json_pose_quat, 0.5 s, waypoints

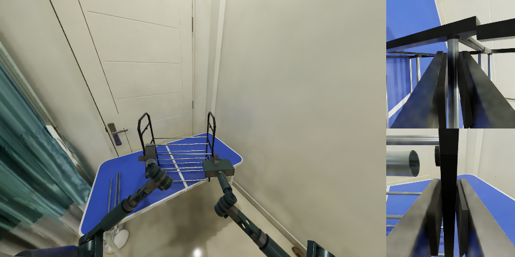R 622 -118 254, 99 10 -13, 10 -100 -2, 9. L 589 264 288, 79 42 -45, 49 1 87, 7. Base. Camera 99 -1 730, 88 0 -47, 0 -100 0
{"right": {"position": [0.622, -0.118, 0.254], "rotation": [0.038, -0.752, -0.031, -0.657], "gripper": 0.009}, "left": {"position": [0.589, 0.264, 0.288], "rotation": [0.219, 0.518, 0.675, 0.478], "gripper": 0.007}, "base": [0.000, 0.000, 0.000]}

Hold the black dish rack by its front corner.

{"right": {"position": [0.623, -0.122, 0.254], "rotation": [0.039, -0.752, -0.031, -0.657], "gripper": 0.004}, "left": {"position": [0.589, 0.263, 0.288], "rotation": [0.215, 0.513, 0.679, 0.480], "gripper": 0.000}}
